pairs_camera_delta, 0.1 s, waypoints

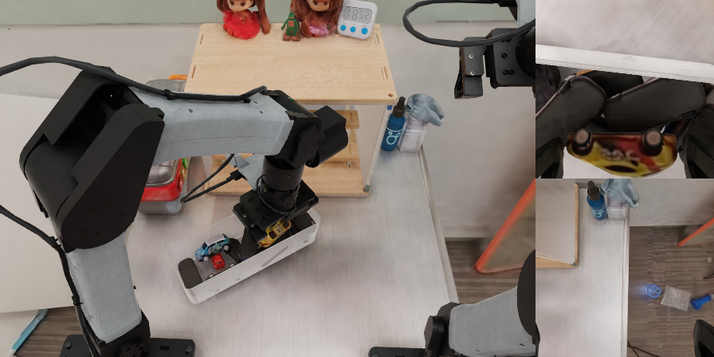R 297 -115 523, 4 19 98, 100 1 -4, 98. L 9 78 697, -8 59 81, 80 -45 40, 76. Camera 661, -2 -62 -78

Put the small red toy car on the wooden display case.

R: position x=+0 y=+0 z=+0 rotation rx=+0.1 ry=+0.0 rz=+0.0 | L: position x=+7 y=-18 z=-13 rotation rx=+0.0 ry=+0.1 rz=+0.0 grip=-2
